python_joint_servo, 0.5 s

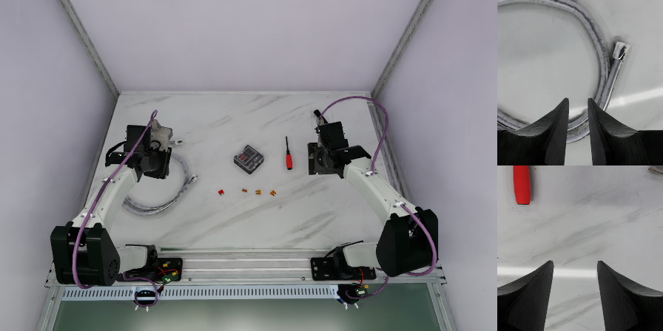R joints 14 76 57 -38 8 9, 304 -245 118, 55 0 -84, 4 -100 3, 49. L joints -3 72 53 -38 7 10, 294 276 118, 54 -14 -83, -25 -97 0, 22. Camera -169 5 945, 50 -1 -86, -1 -100 1
right.servo_j([0.244, 1.332, 0.992, -0.662, 0.139, 0.165])
right.gripper.move(0.049)
left.servo_j([-0.056, 1.260, 0.931, -0.657, 0.117, 0.168])
left.gripper.move(0.022)

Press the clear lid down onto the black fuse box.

right.servo_j([0.060, 1.220, 0.948, -0.655, -0.056, -0.090])
right.gripper.move(0.050)
